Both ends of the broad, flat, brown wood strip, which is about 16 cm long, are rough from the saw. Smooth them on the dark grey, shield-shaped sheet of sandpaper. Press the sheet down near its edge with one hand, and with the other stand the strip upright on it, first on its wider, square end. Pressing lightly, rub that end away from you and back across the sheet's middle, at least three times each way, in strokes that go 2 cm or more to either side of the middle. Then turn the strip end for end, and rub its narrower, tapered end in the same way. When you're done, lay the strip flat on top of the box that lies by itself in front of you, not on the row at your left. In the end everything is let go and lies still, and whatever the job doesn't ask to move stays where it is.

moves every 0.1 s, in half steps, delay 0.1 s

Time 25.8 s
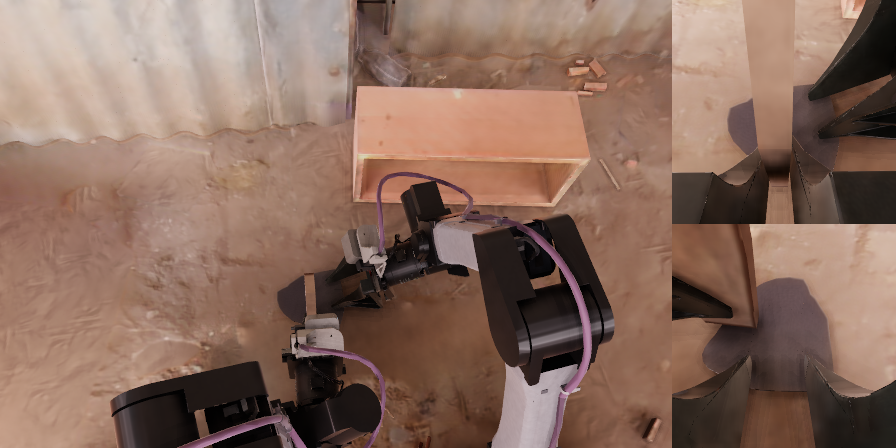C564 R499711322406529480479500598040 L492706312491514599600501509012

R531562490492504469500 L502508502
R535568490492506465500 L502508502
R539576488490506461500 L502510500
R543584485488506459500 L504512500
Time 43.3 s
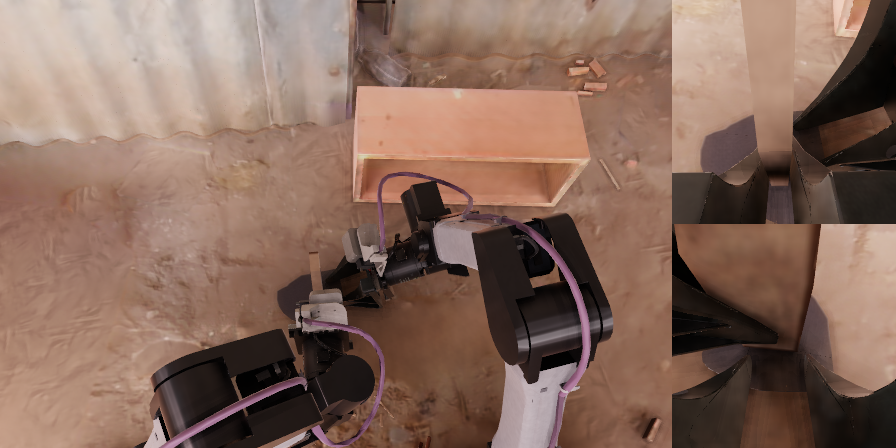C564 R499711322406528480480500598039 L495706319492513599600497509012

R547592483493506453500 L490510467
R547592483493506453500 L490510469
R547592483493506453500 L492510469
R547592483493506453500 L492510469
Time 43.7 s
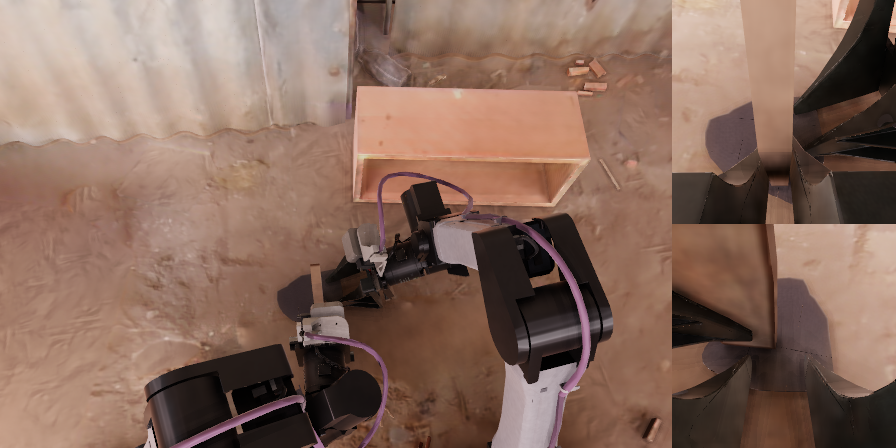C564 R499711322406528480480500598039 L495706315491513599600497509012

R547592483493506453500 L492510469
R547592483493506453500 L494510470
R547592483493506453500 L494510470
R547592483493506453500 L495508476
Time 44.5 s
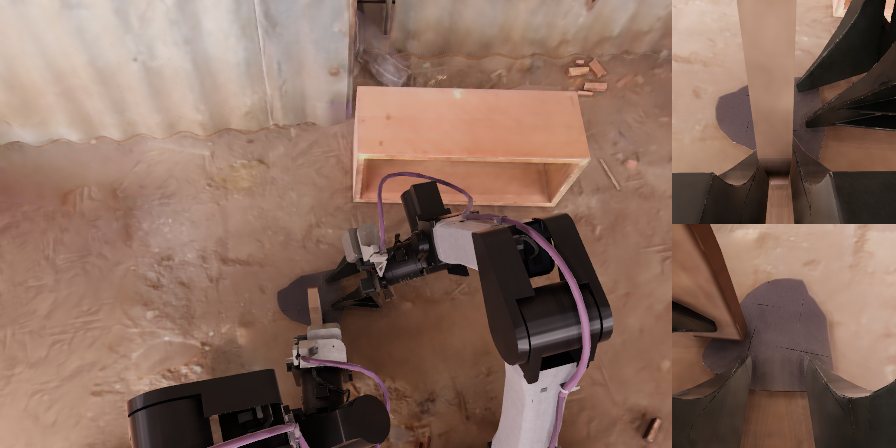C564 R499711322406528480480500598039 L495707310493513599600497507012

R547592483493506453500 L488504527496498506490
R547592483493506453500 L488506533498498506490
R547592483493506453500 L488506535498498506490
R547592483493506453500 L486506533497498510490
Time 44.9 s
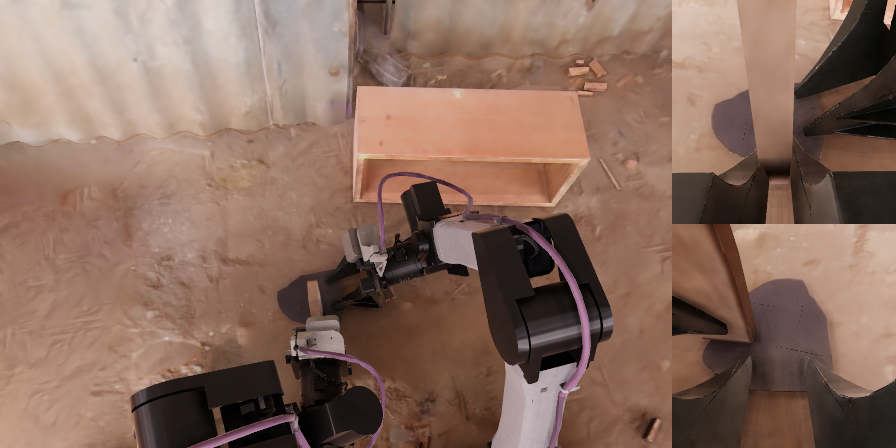C564 R499711322406528480480500598039 L495706313494513599600495507012

R547592483493506453500 L484508533497496510490
R547592483493506453500 L484508535498496508490
R547592483493506453500 L484508537498496508490
R547592483493506453500 L482508539498494508490
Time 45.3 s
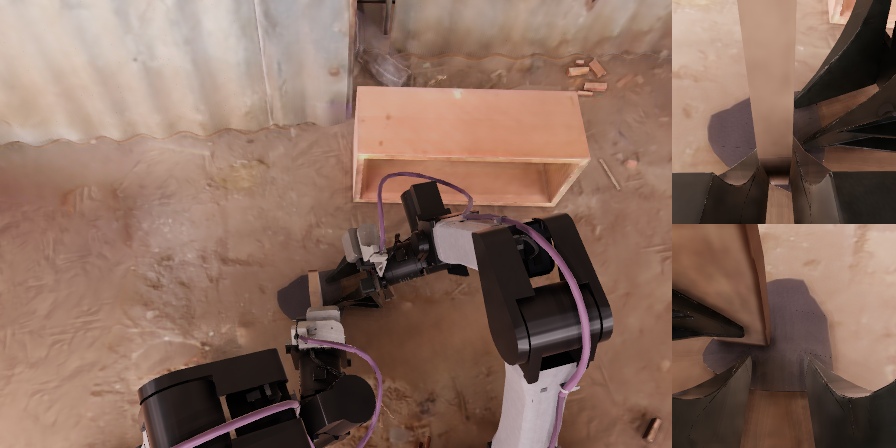C564 R499711322406528480480500598039 L495706316495514599600496506012

R547592483493506453500 L484508539500494508490
R547592483493506453500 L484506541500494506490
R547592483493506453500 L484506535500494508490
R547592483493506453500 L484508535498494508490
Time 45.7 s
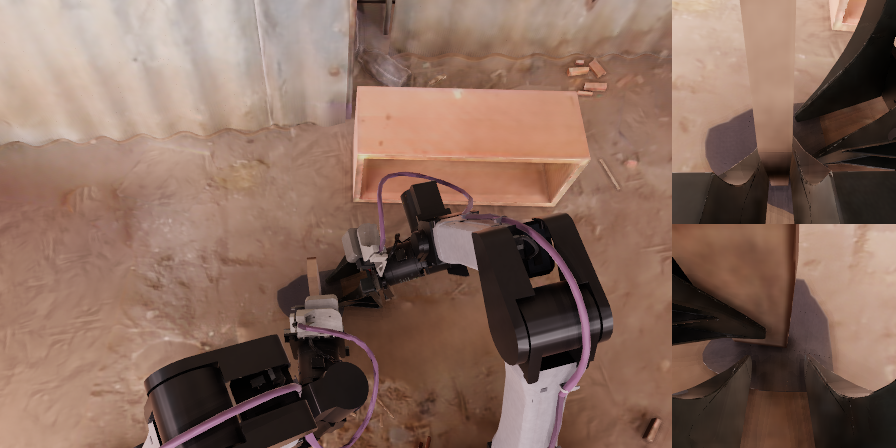C564 R499711322406528480480500598039 L494706320495514599600497505012

R547592483493506453500 L484508535498494506490
R547592483493506453500 L484506541500494504490
R547592483493506453500 L484506541500494506490
R547592483493506453500 L484506541500494506490
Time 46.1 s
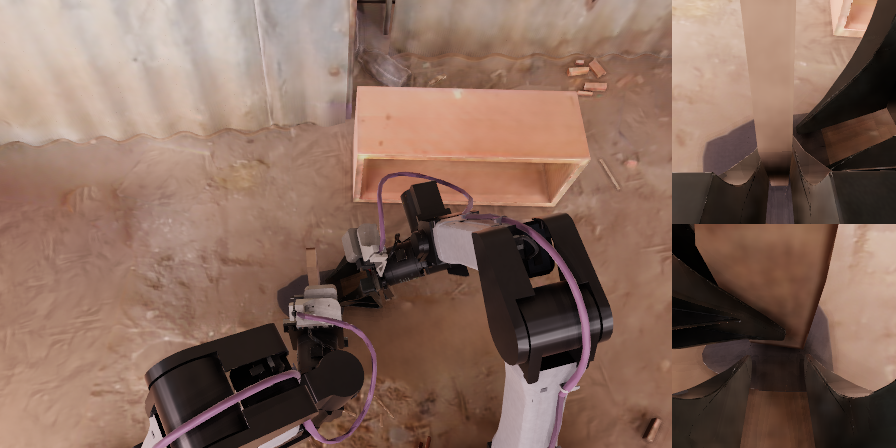C564 R499711322406528480480500598039 L494706324495514599600496505012

R547592483493506453500 L486506539498494506490
R547592483493506453500 L486506539498494506490
R547592483493506453500 L486506541500494506490
R547592483493506453500 L484506541500494504490
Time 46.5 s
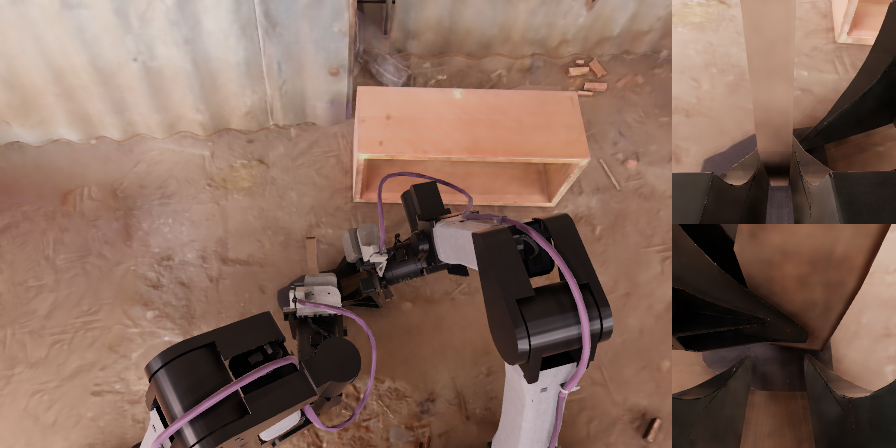C564 R499711322406528480480500598039 L494706327495514599600497505012

R547592483493506453500 L484506541500494504490
R547592483493506453500 L484506541500494504490
R547592483493506453500 L484506535500494504490
R547592483493506453500 L487508519500494504490
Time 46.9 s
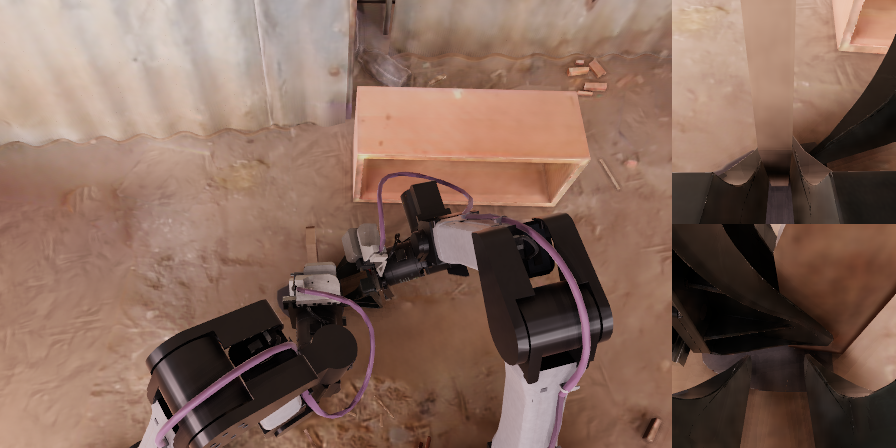C564 R499711322406528480480500598039 L494707331495514599600497505012

R547592483493506453500 L490510507500494504490
R547592483493506453500 L490512501500492504490
R547592483493506453500 L490512495498492504490
R547592483493506453500 L489512489498492504490
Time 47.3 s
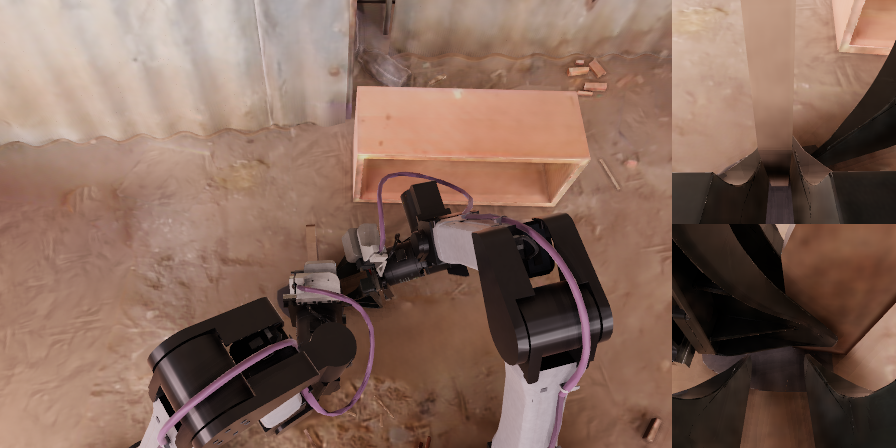C564 R499711322406528480480500598039 L494707331495514599600497505012

R547592483493506453500 L491510481500492502490
R547592483493506453500 L491510475498494502490
R547592483493506453500 L490512471498494504490
R547592483493506453500 L492510471
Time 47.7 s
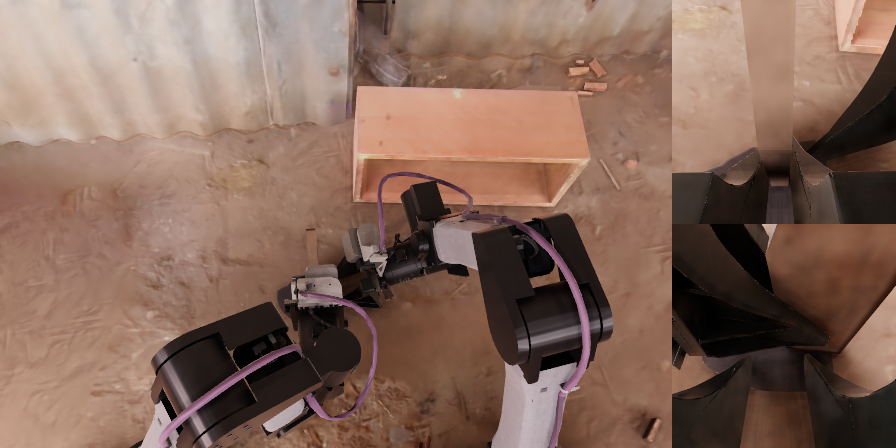C564 R499711322406528480480500598039 L494706329493513599600497508012

R547592483493506453500 L494508470
R547592483493506453500 L494508470
R547592483493506453500 L494508468
R547592483493506453500 L492508467
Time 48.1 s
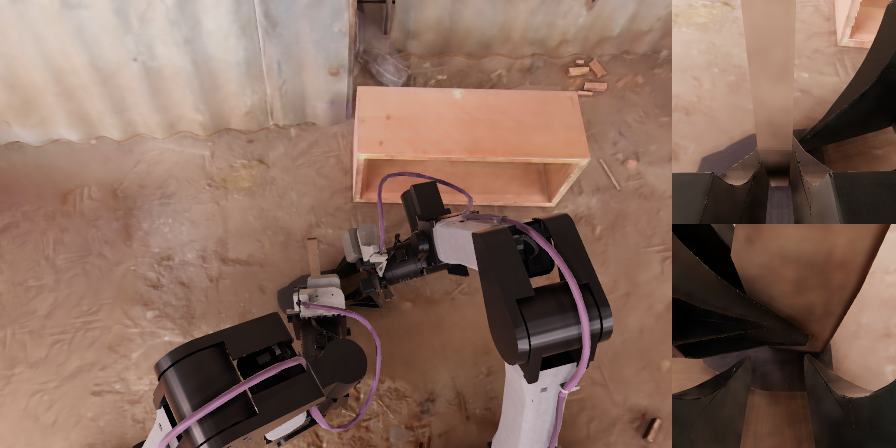C564 R499711322406528480480500598039 L495706325492512599600497509012

R547592483493506453500 L492510467
R547592483493506453500 L492508473
R547592483493506453500 L492510473
R547592483493506453500 L492510471
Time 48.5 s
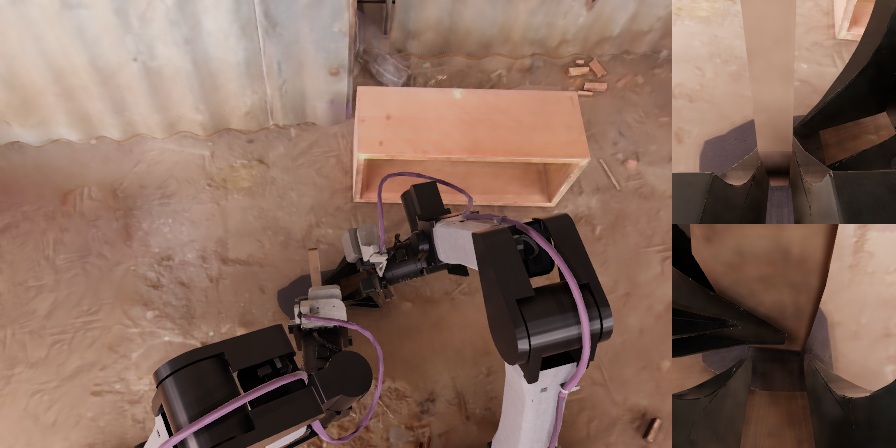C564 R499711322406528480480500598039 L495706322491512599600496509012

R547592483493506453500 L492510469
R547592483493506453500 L492510467
R547592483493506453500 L492510467
R547592483493506453500 L492510467
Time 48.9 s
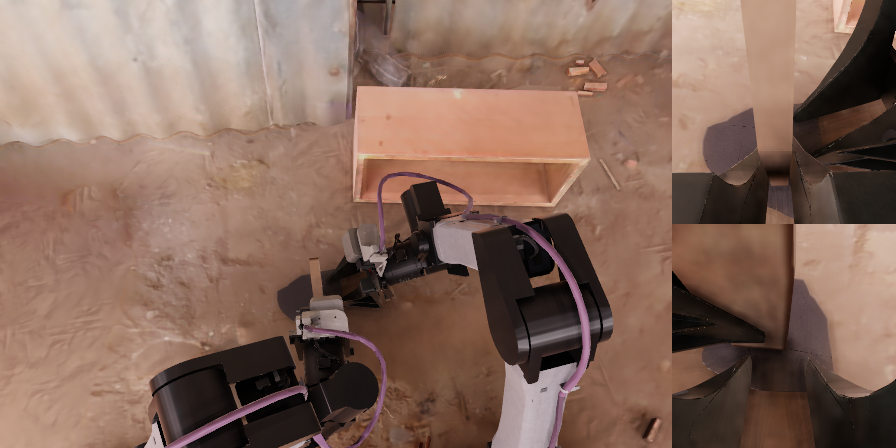C564 R499711322406528480480500598039 L495706317491512599600497509012

R547592483493506453500 L492510467
R547592483493506453500 L492508469
R547592483493506453500 L492508471
R547592483493506453500 L491508475
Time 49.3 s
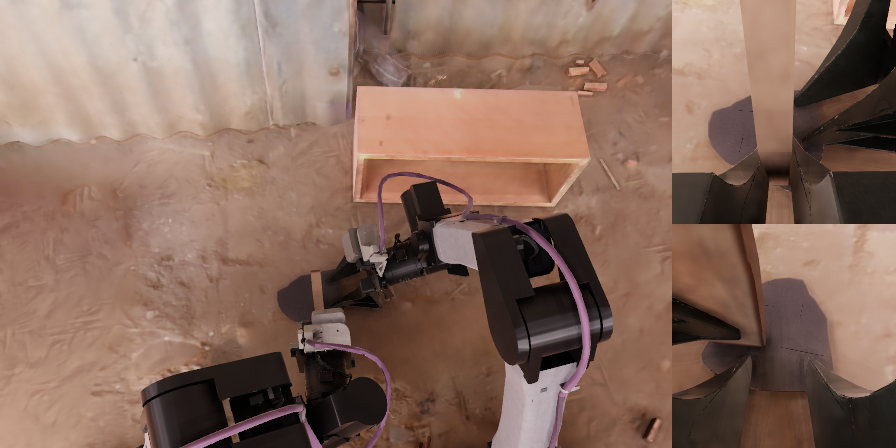C564 R499711322406528480480500598039 L496707314491513599600498510012

R547592483493506453500 L493508478
R547592483493506453500 L493508478
R547592483493506453500 L495508480
R547592483493506453500 L495508486
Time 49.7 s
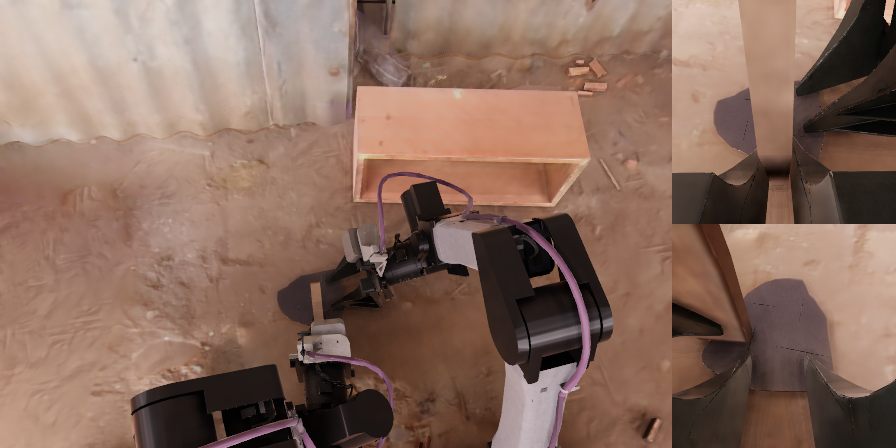C564 R499711322406528480480500598039 L495707310491512599599498510012

R547592483493506453500 L494508492
R547592483493506453500 L494508496
R547592483493506453500 L496506496
R547592483493506453500 L496506496
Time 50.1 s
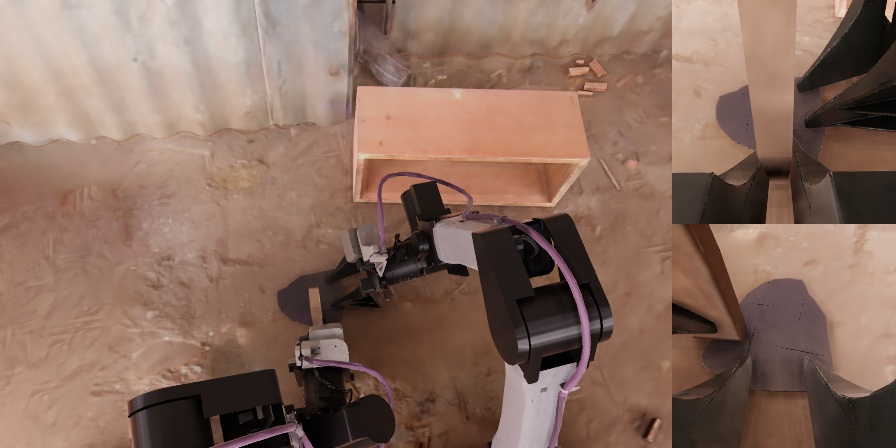C564 R499711322406528480480500598039 L495707310490512599599497510012

R547592483493506453500 L496506496
R547592483493506453500 L496508496
R547592483493506453500 L496508496
R533566488496504468500 L498504498
R518540493497502482500 L500500500496502504490
R508518496499502490500 L498484500496502504490
R500496500500500498500 L498468500
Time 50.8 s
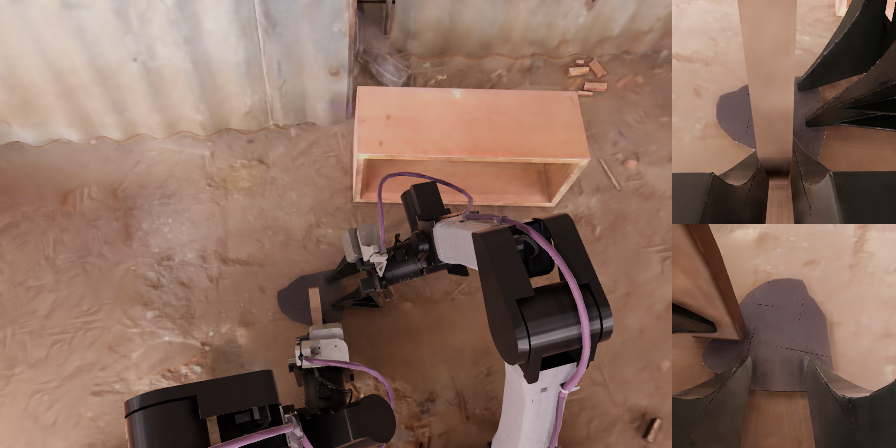C564 R499711322406528480480500598039 L495707309492515599600501508012

R502472498 L500450502
R502448498 L500434504504498494490
R517442513514508499500 L509442523497500476490
R532440534532514504500 L514462537488502465490
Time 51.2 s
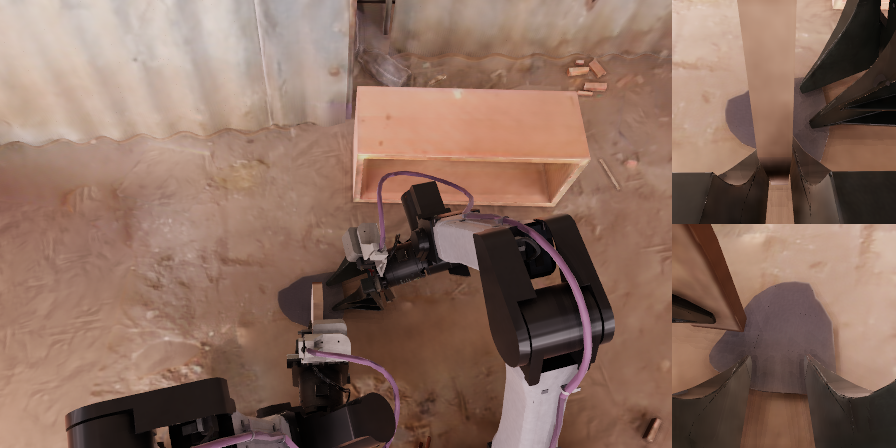C564 R499707322406528482480497598039 L495702309496520598600499504012

R546450533534518504531 L517482545478506461490
R555464525526522504531 L523490545477510457490
R549466521526520504518 L536486540475512450490
R545462517524518503500 L540486536475514448490
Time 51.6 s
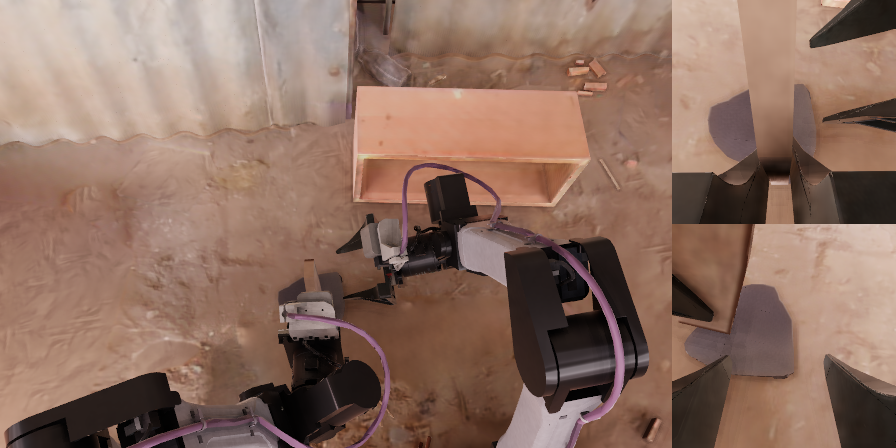C564 R505701328404526496489477597070 L496704314506535593599483500012

R541460514524516503500 L546480533475516446490
R537458516524516505500 L550476531477516445490
R531456514524514505500 L555472525477516447490
R530456508520514507500 L557468523477516447490
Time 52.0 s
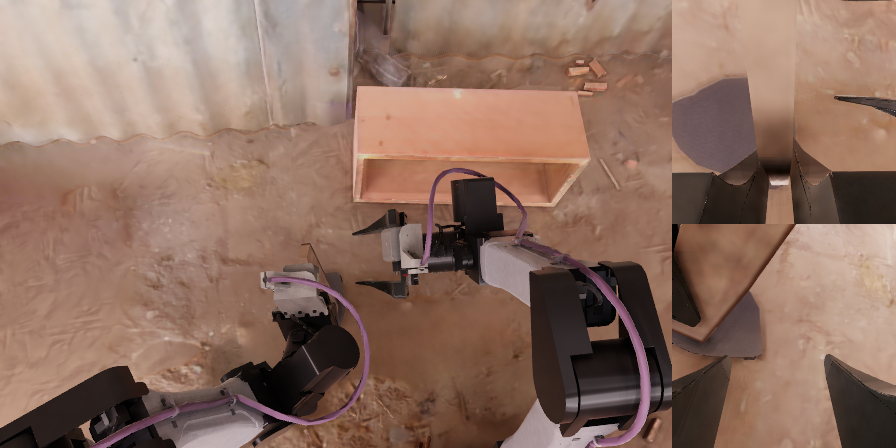C564 R510696333403523507497459591070 L500706317520547586593463498012

R528454506520512507500 L561466518475520446490
R526456502518512507500 L561466512475522446490
R522456499518510507500 L560462506473524446490
R522458495516510505500 L558458501473524446490
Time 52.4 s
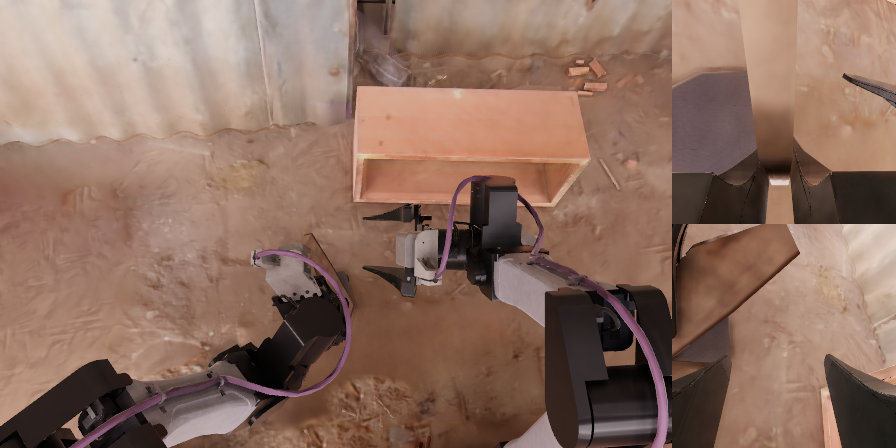C564 R512689335402517514502444583070 L506706316540555574582443498012

R523460491516508505500 L552448501475524446490
R523462489518508505500 L546440503477522449490
R521464485518508505500 L540432500479522449490
R519468481514508505500 L536424498479522449490
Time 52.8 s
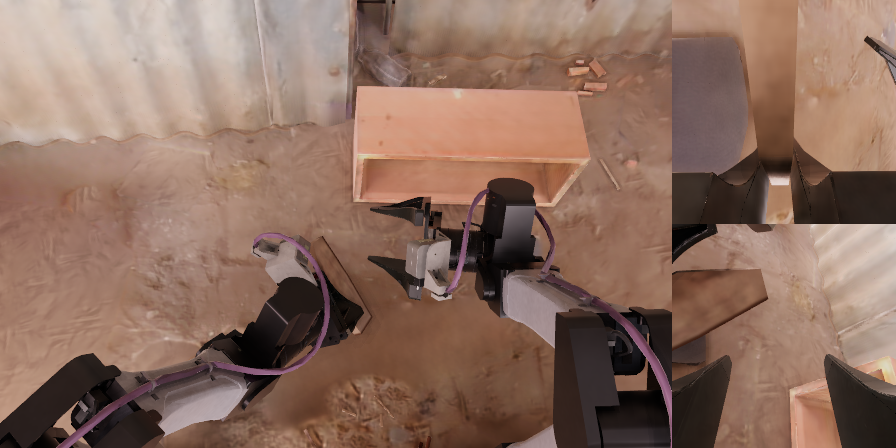C564 R514684335402512517505433574070 L510705313557556560570429501012

R519470479514508505500 L530416494481522451490
R519474477514508503500 L527408492481524451490
R518478473512508503500 L519402489483526451490
R516476473514508503500 L513398485483526451490
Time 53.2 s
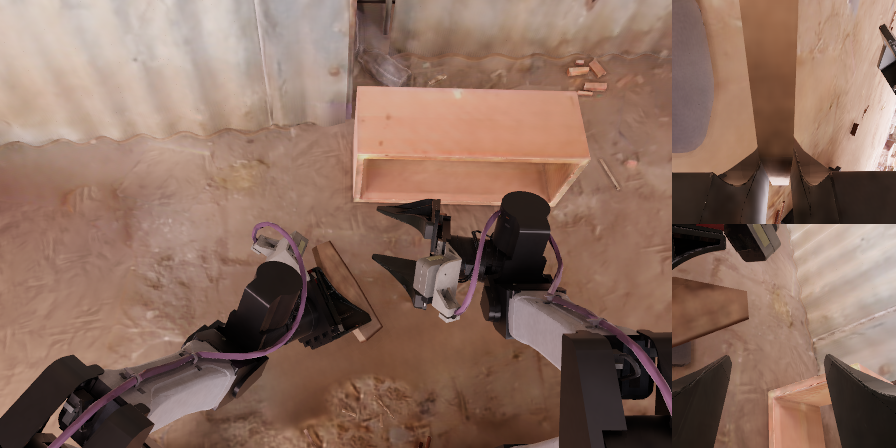C564 R515679332402508520507424565070 L512699309574551543554416507012

R516478471514508503500 L509396481483528451490
R516480469512508503500 L507394476483530453490
R514480467512508503500 L503392476483530455490
R512478467514508503500 L499386478485532455490
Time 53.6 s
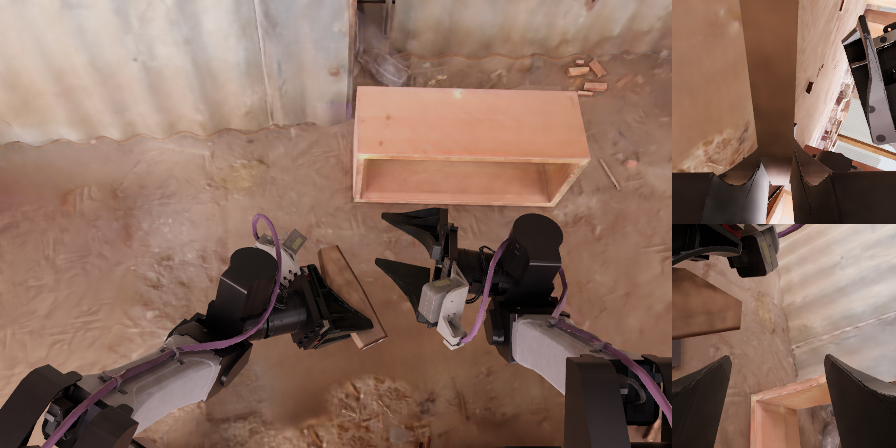C564 R516675327402504521508416553070 L513690303588540525537408515012

R510480467514506503500 L495380480485532457490
R510482467512506503500 L491380479482534459490
R508482466510506503500 L489386481484534463490
R508482470510508505500 L487396485488530467490
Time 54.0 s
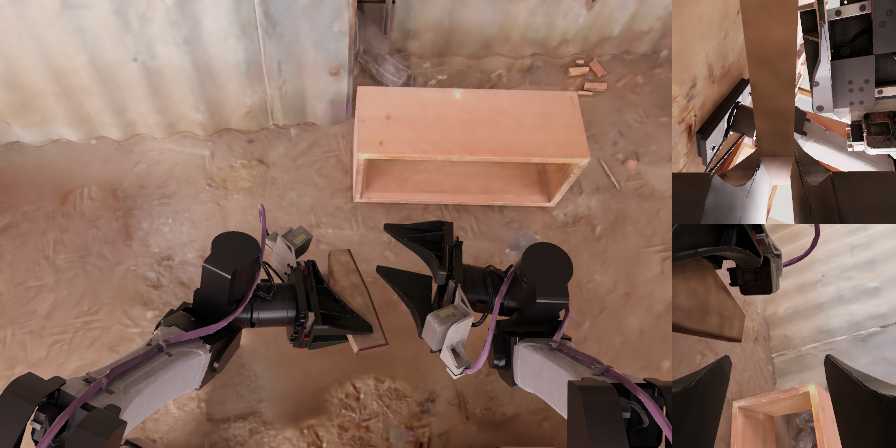C564 R516671321402500520508410542070 L512677298597524506522405523012

R507486476508508504500 L487410489492526473490
R509498486496508504500 L490430499497518480490
R507498488494508504500 L490438505501514484490
R507492488500508502500 L489444509501510488490
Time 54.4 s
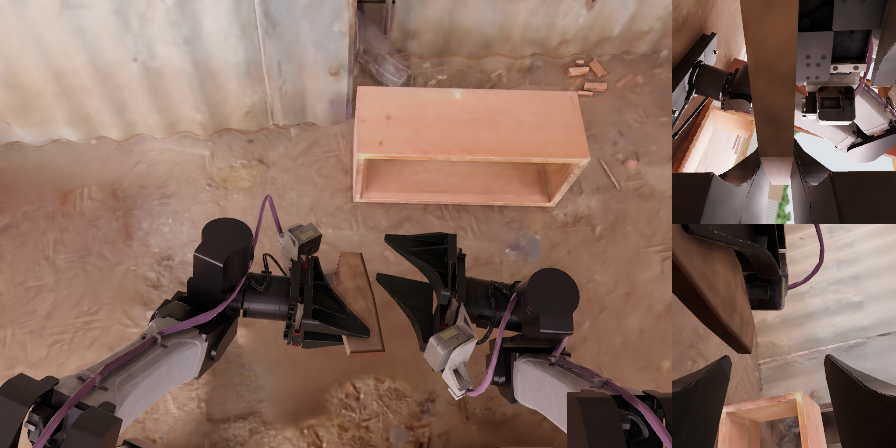C564 R516669318402498519509407536070 L511669295599514491516406529012

R507492488502508502500 L489450513501510488490
R507492490502508502500 L491452514503508490490
R507494490500508504500 L491456516503506490490
R509492490502508504500 L491458516503506490490
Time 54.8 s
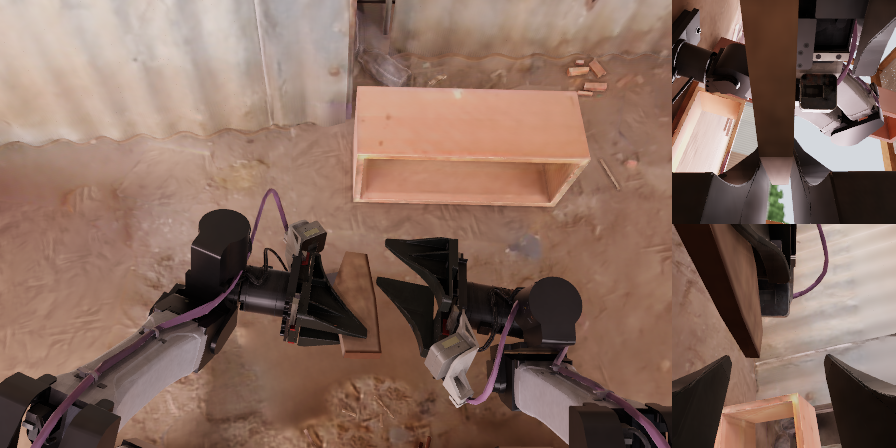C564 R516667316402497519509405531070 L510665293598510484514406532012

R506496492498508504500 L491458516502506492490
R506502494494508504500 L493462518502504492490
R508500498494508504500 L493468520506500494490
R508498500496508502500 L495476520506498496490
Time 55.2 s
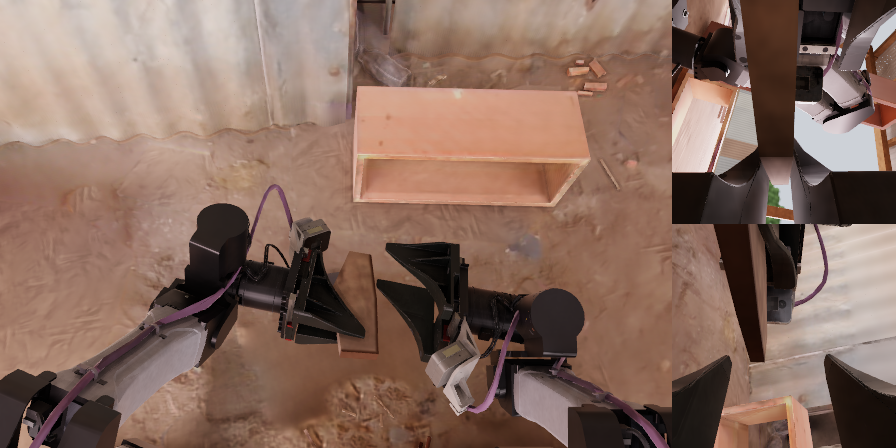C564 R515666314402496519509405530070 L509662293598507479513407534012

R508500502494508502500 L497478522508496496490
R508498502496508502500 L497476524512494495490
R508498502498508502500 L497478524512494495490
R506500504498508502500 L499484518508494498490
